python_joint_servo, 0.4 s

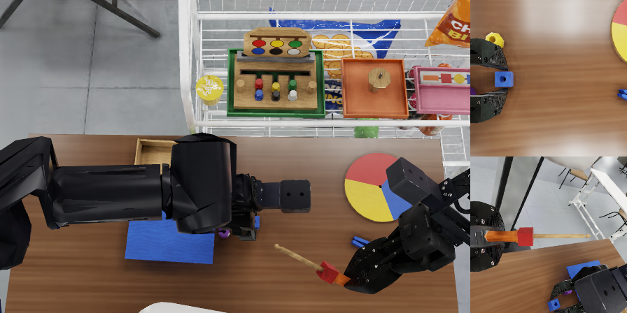R joints -61 -85 76 -128 -55 44 63, 224 -194 196, -36 66 -66, 84 -9 -54, 16. L joints -73 17 -95 -101 51 72 -17, 348 -48 36, -1 -21 -98, -100 7 0, 29. Camera 148 -12 1070, 31 0 -95, -2 -100 0
right.servo_j([-1.065, -1.480, 1.325, -2.232, -0.960, 0.760, 1.093])
right.gripper.move(0.016)
left.servo_j([-1.271, 0.296, -1.656, -1.770, 0.888, 1.254, -0.289])
left.gripper.move(0.029)

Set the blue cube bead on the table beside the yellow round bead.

right.gripper.move(0.000)
left.servo_j([-1.310, 0.312, -1.613, -1.819, 0.929, 1.309, -0.296])
left.gripper.move(0.033)
